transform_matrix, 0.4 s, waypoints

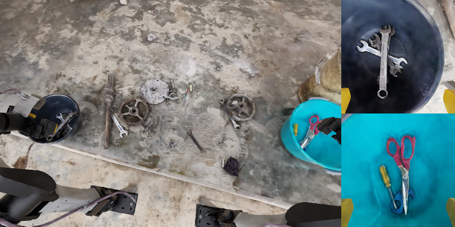R 364 -569 198, 49 -30 -82, -54 -84 -1, 93. L 249 507 186, 34 -6 -94, -22 -98 -2, 93. Camera 147 1 753, 34 6 -94, 16 -99 0
right matrix: 0.687 -0.541 0.486 0.364 -0.448 -0.841 -0.303 -0.569 0.572 -0.009 -0.820 0.198; gripper: 0.093
left matrix: 0.916 -0.219 0.335 0.249 -0.211 -0.976 -0.060 0.507 0.340 -0.016 -0.940 0.186; gripper: 0.093

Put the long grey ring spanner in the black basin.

right matrix: 0.687 -0.540 0.486 0.364 -0.447 -0.841 -0.303 -0.569 0.572 -0.009 -0.820 0.199; gripper: 0.094
left matrix: 0.918 -0.226 0.324 0.244 -0.209 -0.974 -0.087 0.503 0.336 0.012 -0.942 0.179; gripper: 0.094
